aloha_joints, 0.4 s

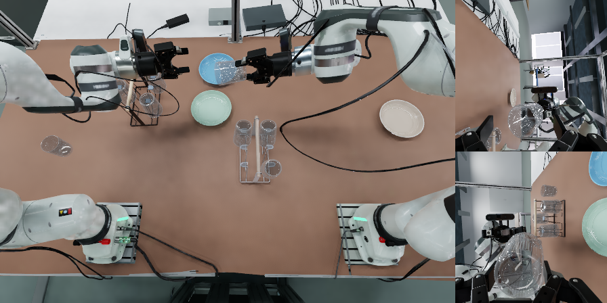R joints 32 11 3 -119 103 130 -40, 485 1 337, 6 96 -26, -2 -26 -97, 68. L joints 13 4 -27 -133 -102 114 51, 525 174 346, 21 -97 -15, -3 -16 99, 89. Camera -10 29 936, 32 2 -95, 0 -100 -2
[0.227, 0.069, -0.465, -2.314, -1.775, 1.998, 0.883, 1.00, 0.561, 0.193, 0.049, -2.069, 1.805, 2.263, -0.701, 0.77]

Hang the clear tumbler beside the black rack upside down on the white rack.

[0.261, 0.095, -0.402, -2.218, -1.475, 2.100, 0.759, 1.00, 0.570, 0.094, 0.043, -2.085, 1.406, 2.285, -0.424, 0.33]
